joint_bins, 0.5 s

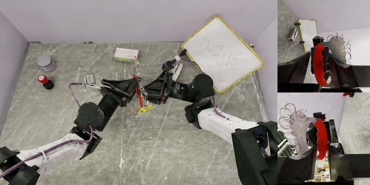R joints 17 119 61 62 -60 94, 388 -12 201, 23 97 4, 1 4 -100, 27. L joints -33 107 45 64 -3 -82, 420 11 207, 88 -48 5, -10 -8 99, 52. Camera 147 -9 746, 40 1 -92, 1 -100 -1

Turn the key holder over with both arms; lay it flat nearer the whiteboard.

128 128 130 127 127 128 0 128 128 128 128 128 128 145
